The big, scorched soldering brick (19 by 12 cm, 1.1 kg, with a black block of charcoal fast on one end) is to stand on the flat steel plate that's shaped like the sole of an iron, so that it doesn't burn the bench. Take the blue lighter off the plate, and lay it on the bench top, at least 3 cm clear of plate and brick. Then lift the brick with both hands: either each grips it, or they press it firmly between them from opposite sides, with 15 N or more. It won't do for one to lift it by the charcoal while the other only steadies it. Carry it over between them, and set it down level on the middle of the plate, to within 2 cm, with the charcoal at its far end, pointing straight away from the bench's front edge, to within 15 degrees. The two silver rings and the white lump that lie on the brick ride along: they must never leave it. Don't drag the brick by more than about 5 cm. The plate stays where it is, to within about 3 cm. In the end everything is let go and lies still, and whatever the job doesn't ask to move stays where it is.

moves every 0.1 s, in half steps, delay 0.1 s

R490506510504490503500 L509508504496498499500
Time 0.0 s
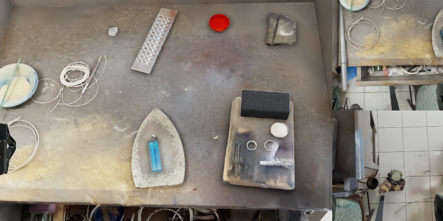C561 R595646312505587550600499492098 L415646319502589546600499497098

R482512521505480505500 L520518510492498498500
R462526537509470508500 L537534517488496500500
R447534551512462511500 L550548524486492499500
R447532543508464512500 L541542522488490500500
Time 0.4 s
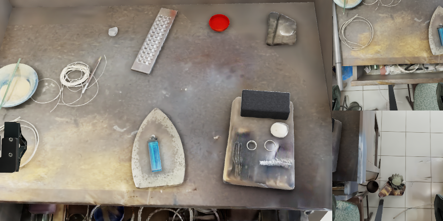C561 R593648316500585553600500500098 L420649320503591542600499496098

R441532542508462512500 L539542522488486500500
R437536551510460512500 L542544524490486500500
R443536544506464511500 L538540524490488500500
R443540544506462513470 L541544522488488500460
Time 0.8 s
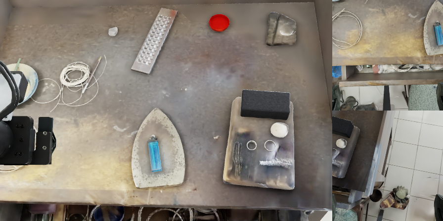C561 R586653324487581557598503518098 L428656324502593536600499498098

R440538549509458514470 L546546525490488500460
R443536542508462514487 L541542522490490498468
R439540541506460513500 L541546522488488500485
R436540545508458514500 L544548525488488500493
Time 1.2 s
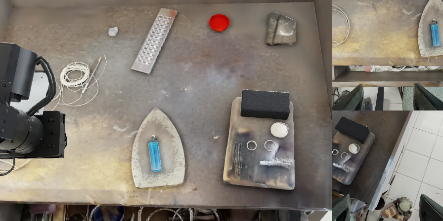C561 R579659332474578557594506534069 L435663327502596529600498500048

R441536540508462512500 L542542522490490500500
R440540537508460512500 L544542525490490500500
R437540543509458514500 L548542528492488500500
R442536536508462514500 L544536527494490499500
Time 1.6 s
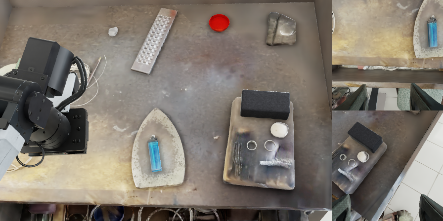C561 R572665341461573556586507551069 L443671330500598521600499503044

R440542535506460513500 L545534529494490499500
R435540540509458514500 L549532532494490497500
R442534538510462512500 L547528531496492497500
R441532540512460512500 L549534532494492497500
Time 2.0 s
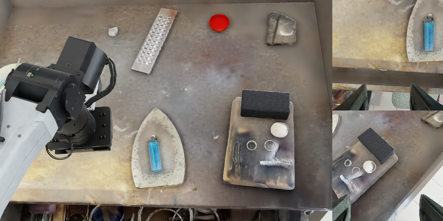C561 R565673348448570550575509566069 L450679333499599514600500506044

R438526545516458513500 L555536533494490497500
R445516542516462513500 L551530530497492495500
R443518544515460515500 L554536529495492495500
R441518550519458516500 L555538531493492495500
